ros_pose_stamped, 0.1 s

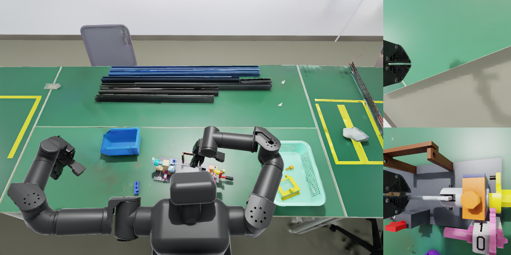R 371 -1 142, 3 27 -96, -99 15 1, 6. L 249 696 262, -26 49 -83, -84 32 45, 3. Camera -161 -12 1384, 54 1 -84, 1 -100 -1
right_pose: {position: {x: 0.3707, y: -0.0013, z: 0.1424}, orientation: {x: -0.644, y: 0.752, z: 0.092, w: 0.102}}
right_gripper: {position: 0.0057}
left_pose: {position: {x: 0.2493, y: 0.6963, z: 0.2617}, orientation: {x: -0.508, y: 0.811, z: 0.289, w: 0.021}}
left_gripper: {position: 0.0035}

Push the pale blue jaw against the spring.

right_pose: {position: {x: 0.3705, y: -0.0009, z: 0.1422}, orientation: {x: -0.645, y: 0.752, z: 0.092, w: 0.101}}
right_gripper: {position: 0.0000}
left_pose: {position: {x: 0.2270, y: 0.6725, z: 0.2326}, orientation: {x: -0.610, y: 0.760, z: 0.221, w: -0.044}}
left_gripper: {position: 0.0028}
